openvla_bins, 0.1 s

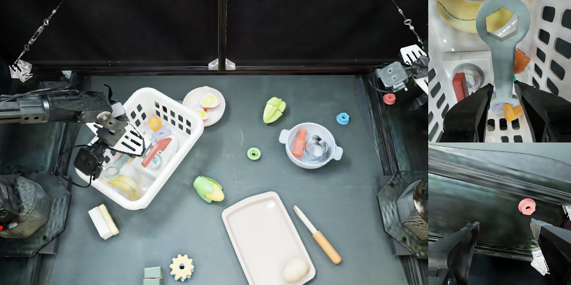R 481 -115 892, 1 44 90, -27 -87 42, 61. L -197 14 864, 4 39 92, -84 -49 24, 24. Camera 851, -1 -44 -90

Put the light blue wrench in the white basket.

128 128 128 128 128 128 255 127 129 129 128 129 129 33
